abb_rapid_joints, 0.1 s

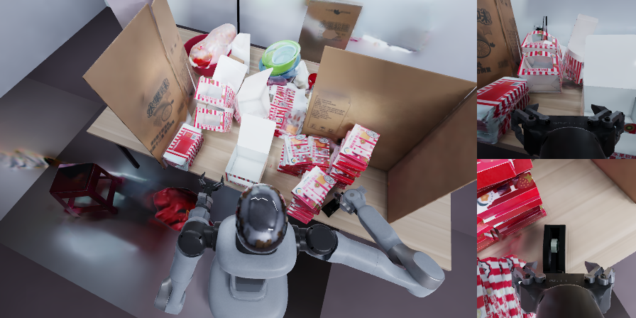R joints -152 16 90 124 139 -11 59, 286 -492 137, 25 -19 -95, -77 -64 -8, 92. L joints 110 -73 -34 -129 -16 13 -3, 421 222 201, 95 -13 -27, -14 -99 0, 102. Camera -184 43 1466, 48 3 -87, 4 -100 -1
T_ROB_R: MoveAbsJ [-152.2,16.1,89.5,123.9,139.4,-10.9,59.3], vmax, fine, tool0;
T_ROB_R: g_MoveTo 92.1;
T_ROB_L: MoveAbsJ [109.6,-72.6,-33.9,-129.1,-15.8,13.4,-2.7], vmax, fine, tool0;
T_ROB_L: g_MoveTo 101.8;

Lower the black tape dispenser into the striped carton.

T_ROB_R: MoveAbsJ [-153.9,7.7,83.3,117.5,138.6,-5.0,52.8], vmax, fine, tool0;
T_ROB_R: g_MoveTo 86.7;
